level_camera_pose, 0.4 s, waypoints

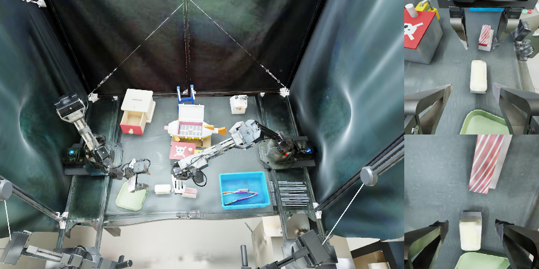R -117 1275 501, -20 98 -1, 4 0 -100, 57. L -233 1234 511, 72 69 7, 10 0 -100, 57. Camera 1340, 1 85 53, 100 -1 0
R471819375480598499504500400057 L442809378572569507510500400057

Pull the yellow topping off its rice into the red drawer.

R471819375480598499504500400058 L444815374573569504505501400058
